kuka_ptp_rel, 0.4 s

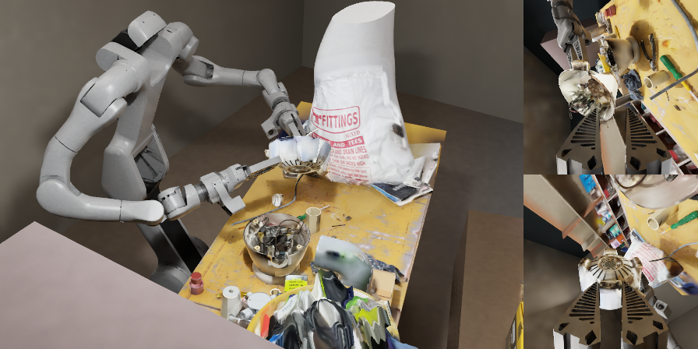R joints -106 -37 -7 -125 155 -28 -6, 395 10 286, 64 76 10, -45 48 -76, 50. L joints 97 40 -25 -107 86 -57 28, 443 181 242, 58 -80 -12, 25 32 -91, 61. Camera 888 -1465 1308, -28 78 -56, 94 34 0

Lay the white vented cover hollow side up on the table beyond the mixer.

R: PTP_REL {A1 -0.25, A2 0.31, A3 -0.28, A4 -0.37, A5 0.19, A6 0.53, A7 -0.11}
R: GRIP(10.1)
L: PTP_REL {A1 0.01, A2 0.50, A3 0.40, A4 0.07, A5 -0.45, A6 0.53, A7 -0.14}
L: GRIP(61.8)
